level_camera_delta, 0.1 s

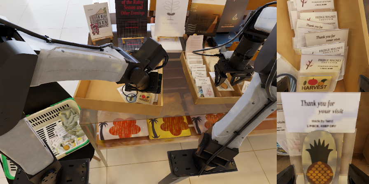R 350 487 385, -2 99 -12, 100 3 7, 60. L 51 490 365, 27 86 44, 96 -20 -20, 76. Camera 572, 4 82 56, 100 -4 0

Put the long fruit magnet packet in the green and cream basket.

R516489510504499498496 L498508501500499502501
